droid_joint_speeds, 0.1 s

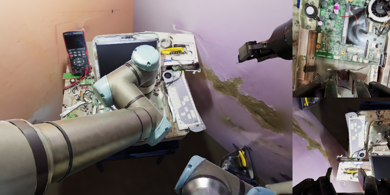R joints 53 -128 119 -100 -77 -34, 359 -340 361, 38 0 -93, 0 100 0, 50. L joints 33 -66 113 -137 -91 26, 401 -73 18, 0 0 -100, 99 12 0, 24. Camera 71 6 767, 44 -13 -89, -14 -99 8

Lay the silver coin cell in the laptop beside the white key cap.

[0.00, 0.00, 0.00, 0.00, 0.00, 0.00, 0.43, 0.00, -0.10, -0.03, 0.13, 0.00, 0.00, 0.72]
